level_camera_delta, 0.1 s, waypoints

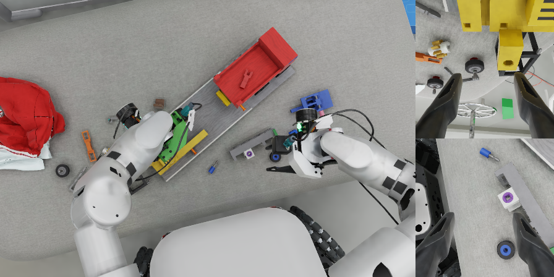R 136 899 43, -68 72 -12, -1 16 99, 41. L -126 936 56, -29 93 -24, 65 1 -76, 38. Camera 1023, 1 100 9, 100 -1 0

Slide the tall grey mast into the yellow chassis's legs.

R473532494505480468500 L500500500501501500499
